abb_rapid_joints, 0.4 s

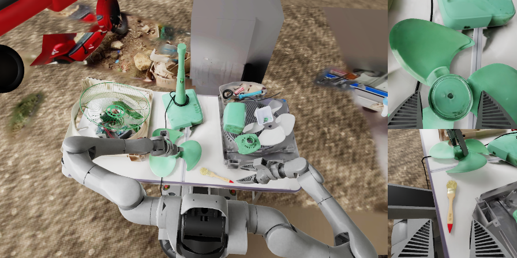R joints -138 -67 40 -132 30 -29 58, 316 -199 125, 17 63 -76, 96 -27 0, 68. L joints -11 69 130 -133 -133 -2 51, 461 177 49, 40 -11 -91, 14 -97 18, 106. Camera -179 27 1293, 54 3 -84, 8 -100 2
T_ROB_R: MoveAbsJ [-138.3,-67.4,40.4,-132.2,29.6,-28.8,58.1], vmax, fine, tool0;
T_ROB_R: g_MoveTo 68.5;
T_ROB_L: MoveAbsJ [-10.8,68.8,130.2,-132.8,-132.5,-2.4,50.9], vmax, fine, tool0;
T_ROB_L: g_MoveTo 105.6;

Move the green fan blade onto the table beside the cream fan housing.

T_ROB_R: g_MoveTo 69.6;
T_ROB_L: MoveAbsJ [-15.5,73.5,129.7,-137.6,-134.3,0.9,54.3], vmax, fine, tool0;
T_ROB_L: g_MoveTo 106.3;
